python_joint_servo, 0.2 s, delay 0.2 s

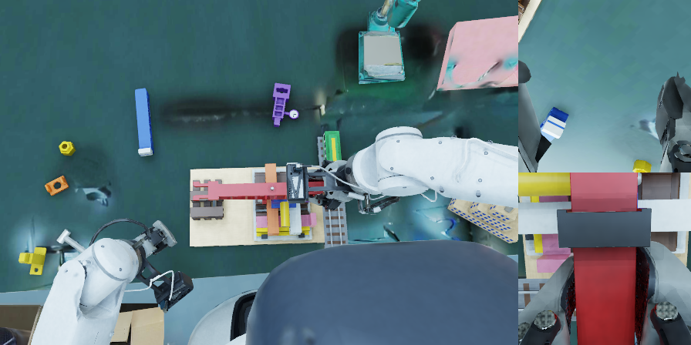R joints 16 -51 -41 -104 -18 -18 23, 367 -69 141, 3 51 -86, 100 -5 1, 28. L joints 104 -58 -87 -126 -140 -53 70, 286 263 103, 27 -17 -95, -53 80 -29, 66. Camera 170 52 1050, 26 -2 -97, -7 -100 0
right.servo_j([0.286, -0.883, -0.714, -1.814, -0.306, -0.317, 0.404])
right.gripper.move(0.028)
left.servo_j([1.812, -1.006, -1.523, -2.200, -2.442, -0.919, 1.217])
left.gripper.move(0.066)

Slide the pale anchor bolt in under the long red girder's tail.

right.gripper.move(0.000)
left.servo_j([1.829, -1.003, -1.594, -2.155, -2.337, -0.968, 1.295])
